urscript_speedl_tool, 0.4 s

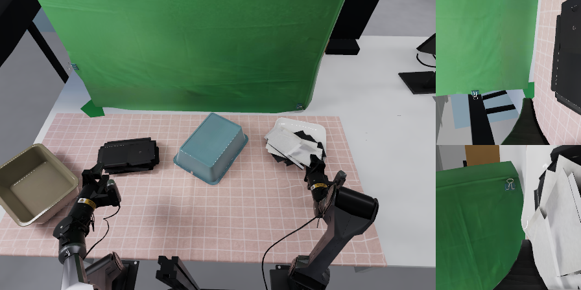R 370 848 494, 8 26 96, -4 97 -26, 51. L -377 732 389, 1 29 96, 0 96 -29, 49. Camera 941, 0 83 56, 100 0 0

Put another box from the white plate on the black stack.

speedl(in_tool([0.001, 0.006, 0.003, 0.00, 0.00, 0.11]), a=5) # right
rq_move(245) # right
speedl(in_tool([0.000, 0.000, 0.000, 0.00, 0.00, 0.00]), a=5) # left
rq_move(130) # left
